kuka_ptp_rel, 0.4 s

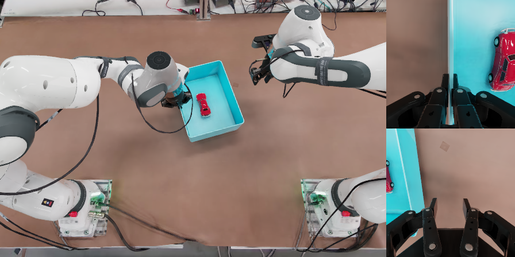R joints 25 2 6 -129 7 134 14, 444 -226 199, -2 10 -99, 25 -96 -10, 46. L joints -18 13 -28 -131 5 148 -66, 374 111 120, 3 -11 -99, 27 -96 11, 5. Camera -49 35 1036, 33 2 -94, 0 -100 -2

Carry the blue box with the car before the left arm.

R: GRIP(44.6)
L: PTP_REL {A1 0.89, A2 -1.21, A3 -0.18, A4 -1.48, A5 -1.09, A6 0.46, A7 1.53}
L: GRIP(0.2)
